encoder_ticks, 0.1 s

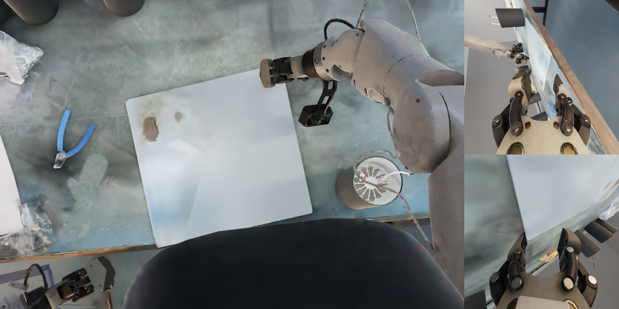R joints -175 88 91 -51 -81 32 -27, 511 -107 29, 13 57 -81, -17 82 55, 64. L joints 83 -10 -11 -95 156 53 4, 132 261 72, 35 -86 -37, -14 35 -93, 40. Camera 193 12 1015, 15 -1 -99, -9 -100 0
62,3046,3087,1463,1132,2408,1737,64,2994,1936,1922,965,3820,2647,2088,40

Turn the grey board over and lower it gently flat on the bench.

57,3054,3097,1467,1133,2416,1737,63,2994,1936,1922,965,3820,2647,2088,39
